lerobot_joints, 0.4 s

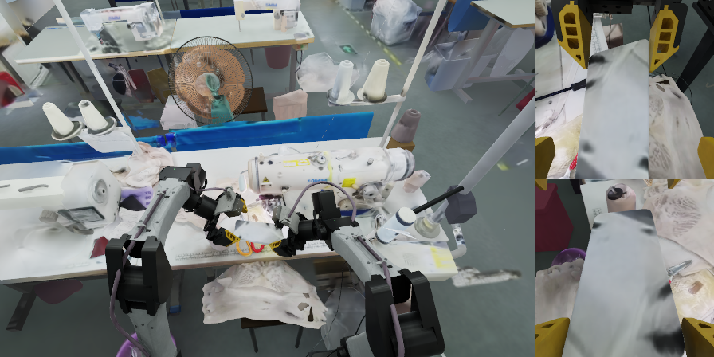R joints 6 87 54 -24 -51 -52, 327 -65 156, 26 81 -52, 96 -29 3, 70. L joints -10 117 105 -85 54 98, 345 38 199, -20 -78 -60, -97 25 0, 90. Camera -52 -22 871, 64 -4 -77, -8 -100 -2
{"right_j1.pos": 5.8, "right_j2.pos": 87.1, "right_j3.pos": 53.6, "right_j4.pos": -23.5, "right_j5.pos": -50.9, "right_j6.pos": -51.9, "right_grip.pos": 74, "left_j1.pos": -9.8, "left_j2.pos": 116.8, "left_j3.pos": 105.0, "left_j4.pos": -85.0, "left_j5.pos": 53.5, "left_j6.pos": 98.3, "left_grip.pos": 95}

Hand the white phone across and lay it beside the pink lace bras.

{"right_j1.pos": 5.7, "right_j2.pos": 87.0, "right_j3.pos": 53.4, "right_j4.pos": -23.2, "right_j5.pos": -54.9, "right_j6.pos": -52.1, "right_grip.pos": 48, "left_j1.pos": -9.8, "left_j2.pos": 117.5, "left_j3.pos": 105.6, "left_j4.pos": -85.3, "left_j5.pos": 53.7, "left_j6.pos": 98.7, "left_grip.pos": 95}
